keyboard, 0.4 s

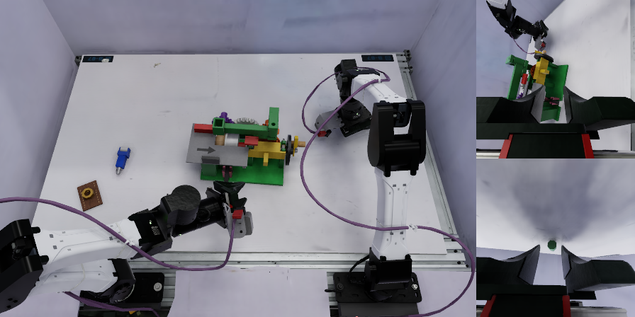R 367 938 641, 29 95 9, -33 1 95, 43. L -6 802 350, 85 29 43, 12 69 -71, 37. Camera 955, -2 88 48, 100 2 0

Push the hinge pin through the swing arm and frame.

R> a1 x43 L> x1
